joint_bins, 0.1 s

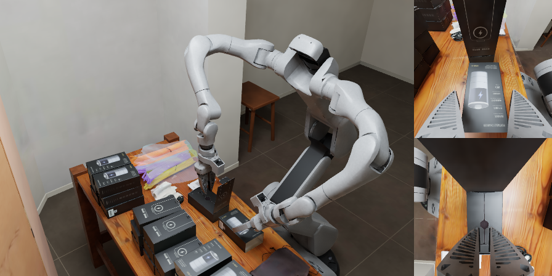R joints 61 -28 -141 -118 68 -44 16, 387 -137 113, -2 1 -100, 99 11 -1, 21. L joints -48 66 149 -108 -43 -8 -24, 363 110 96, 2 -66 -75, -100 -4 0, 114. Base. Head 0 49. Camera 1180 1017 1353, -47 -68 -56, -83 56 0

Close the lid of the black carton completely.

146 128 137 120 139 121 138 44 128 128 128 128 128 128 128 243 128 128 128 128 128
